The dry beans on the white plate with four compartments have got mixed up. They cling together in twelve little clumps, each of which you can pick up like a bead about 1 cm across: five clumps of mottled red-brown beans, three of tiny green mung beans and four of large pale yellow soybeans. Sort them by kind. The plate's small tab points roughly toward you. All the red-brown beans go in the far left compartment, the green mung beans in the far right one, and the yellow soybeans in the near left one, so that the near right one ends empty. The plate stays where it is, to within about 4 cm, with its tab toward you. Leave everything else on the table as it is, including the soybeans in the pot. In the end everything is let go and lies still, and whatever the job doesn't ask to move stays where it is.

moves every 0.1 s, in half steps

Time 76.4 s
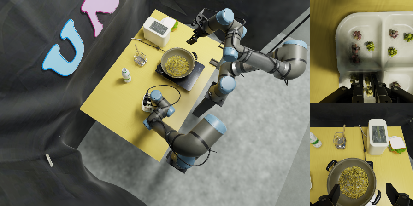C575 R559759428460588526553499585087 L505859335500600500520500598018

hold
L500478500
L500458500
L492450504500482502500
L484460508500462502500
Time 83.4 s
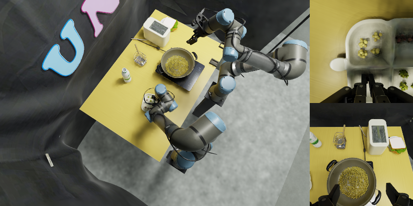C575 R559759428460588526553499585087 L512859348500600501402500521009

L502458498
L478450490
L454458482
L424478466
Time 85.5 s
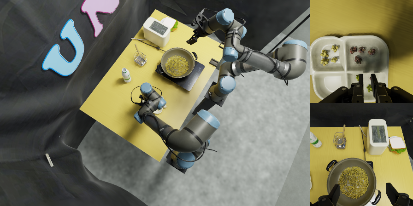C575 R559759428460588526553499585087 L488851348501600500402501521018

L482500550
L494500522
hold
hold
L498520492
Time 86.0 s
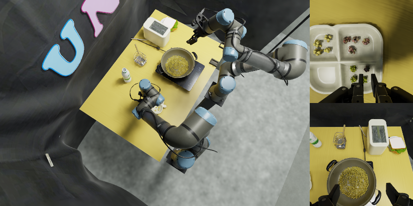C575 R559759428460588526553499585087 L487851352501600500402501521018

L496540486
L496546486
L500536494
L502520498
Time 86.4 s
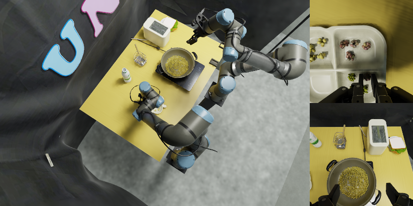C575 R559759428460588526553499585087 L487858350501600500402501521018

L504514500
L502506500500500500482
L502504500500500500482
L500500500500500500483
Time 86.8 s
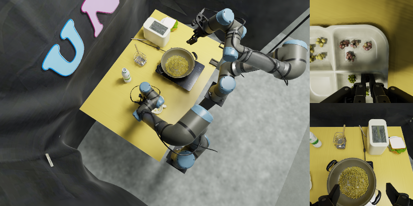C575 R559759428460588526553499585087 L487859350501600500402501521010

L500500500500500500489
L500500500500500500489
L500500500500500500489
L500478500
L500456500
L494448480
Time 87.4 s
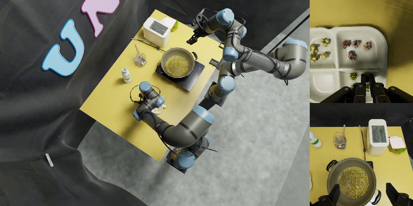C575 R559759428460588526553499585087 L487855350501600499402501521010

L490458458
L486490442
L488512442
L490536464
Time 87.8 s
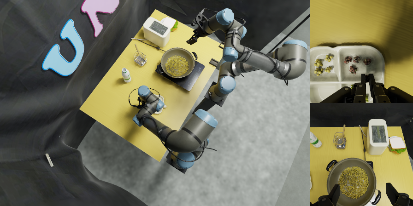C575 R559759428460588526553499585087 L485853342501600499402501521010

L496542484
L498532500502500502514
L500518500500500500508
L498504500500500500508
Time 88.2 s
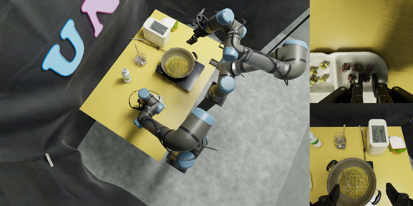C575 R559759428460588526553499585087 L485859340500600500402500520019

hold
hold
hold
L500478500
L500458500
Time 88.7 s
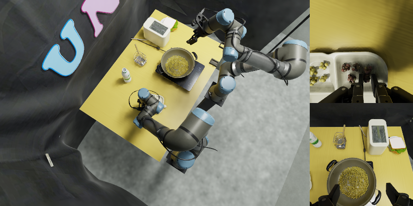C575 R559759428460588526553499585087 L485857340501600500402501521018

L500440502
L500442504
L510430512
L518418520
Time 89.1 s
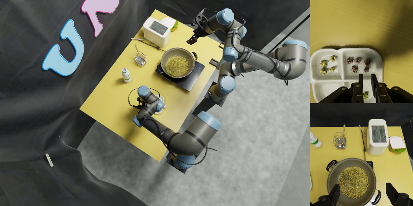C575 R559759428460588526553499585087 L486846341501600500402501521018

L538412536
L550418548
L564436558
L564450562
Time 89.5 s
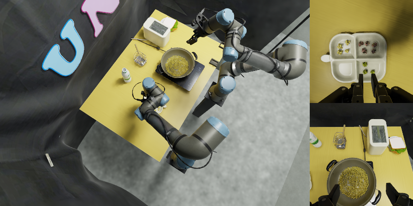C575 R559759428460588526553499585087 L495833349501600500402501521018

L556470554
L544480544
L524494522
L512496510
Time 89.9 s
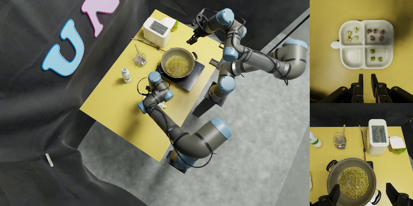C575 R559759428460588526553499585087 L502830356500600500402500521018

hold
hold
hold
hold
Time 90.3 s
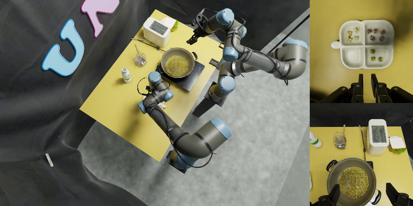C575 R559759428460588526553499585087 L502830356501600500402501521018

hold
hold
hold
hold
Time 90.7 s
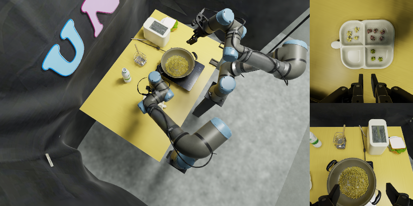C575 R559759428460588526553499585087 L502830356501600500402501521018

hold
hold
hold
hold
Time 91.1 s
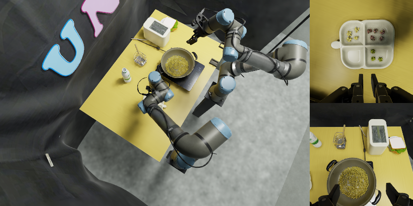C575 R559759428460588526553499585087 L502830356501600500402501521018

done
